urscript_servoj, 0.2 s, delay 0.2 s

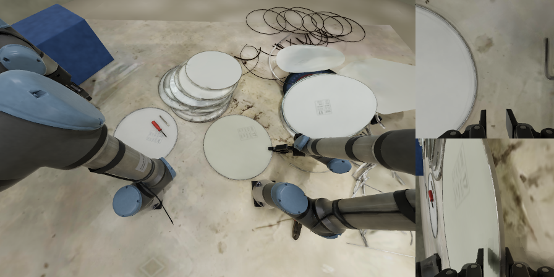R joints -124 -107 -141 -59 144 -44, 256 -401 33, 15 87 -47, -8 -46 -88, 24. L joints -45 -102 -92 -76 90 -105, 494 638 236, 0 0 -100, 50 86 0, 25. Camera 65 21 772, 34 -3 -94, -2 -100 2
servoj([-2.1659, -1.8756, -2.4680, -1.0236, 2.5126, -0.7676]) # right
rq_move(184) # right
servoj([-0.7831, -1.7742, -1.6068, -1.3306, 1.5711, -1.8350]) # left
rq_move(181) # left

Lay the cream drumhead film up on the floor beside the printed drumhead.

servoj([-2.1695, -1.8374, -2.4708, -0.9946, 2.4618, -0.7165]) # right
rq_move(186) # right
rq_move(179) # left
